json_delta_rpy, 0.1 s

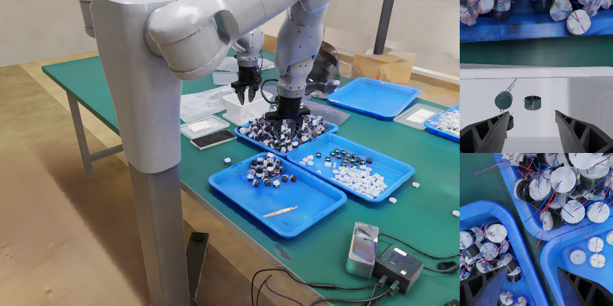R 391 -119 95, -1 0 -100, 94 -35 -1, 38. L 517 213 75, -1 -1 -100, -100 -1 1, 37. Camera -391 -798 651, 55 66 -51, 77 -63 0

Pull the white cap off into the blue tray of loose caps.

{"right": {"position": {"x": -4.5, "y": 2.8, "z": 0.6}, "rotation": {"roll": 0.0, "pitch": 0.1, "yaw": 0.8}}, "left": {"position": {"x": -0.2, "y": 0.1, "z": 5.0}, "grip": 0.46}}
